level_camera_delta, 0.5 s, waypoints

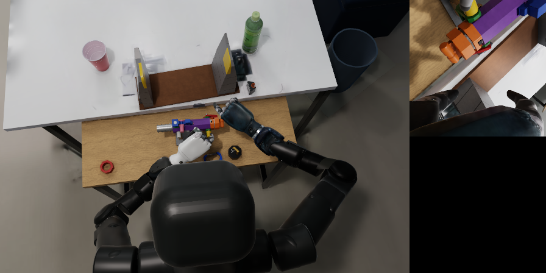R 54 1095 477, -38 76 53, -78 -57 26, 61, tips -19 87 159, -24 165 173, -25 101 110, -42 106 103, -57 111 98. L 2 1155 404, 41 53 74, 77 -63 3, 15, tips 6 97 164, 3 129 176, 26 102 112, 42 102 104, 58 110 101. Camera 1219, -1 95 33, 100 1 0

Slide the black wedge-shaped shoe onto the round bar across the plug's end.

R591498571459554505505t500501500i500499500 L500500500500500500485t500500500i500500500
